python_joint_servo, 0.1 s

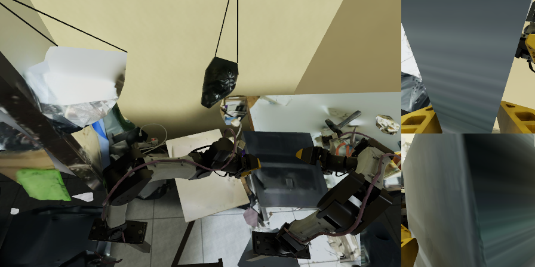R joints -41 95 76 -86 -53 -44, 274 -371 184, 40 71 -58, 12 -67 -74, 94. L joints -58 110 70 17 25 -80, 228 -187 165, 8 -93 -35, 4 -34 94, 44. Camera -130 4 916, 55 2 -83, 8 -100 2
right.servo_j([-0.707, 1.659, 1.322, -1.498, -0.923, -0.766])
right.gripper.move(0.094)
left.servo_j([-1.011, 1.915, 1.220, 0.302, 0.441, -1.402])
left.gripper.move(0.044)

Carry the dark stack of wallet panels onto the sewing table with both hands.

right.servo_j([-0.721, 1.666, 1.288, -1.561, -0.953, -0.787])
left.servo_j([-1.013, 1.947, 1.212, 0.427, 0.453, -1.416])
left.gripper.move(0.042)
